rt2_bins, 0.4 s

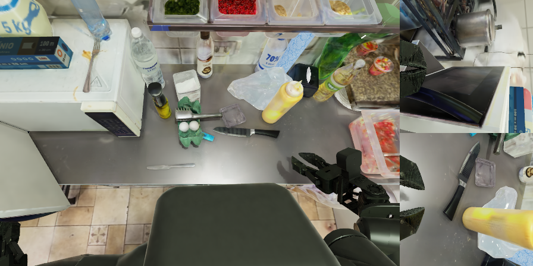R 267 -341 142, 62 25 -74, 37 -93 0, 29. L 61 616 179, 84 48 -26, 50 -87 0, 0. Camera 131 25 813, 32 -1 -95, 0 -100 1

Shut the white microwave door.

0 128 128 128 128 128 128 175 180 77 128 128 128 128 254
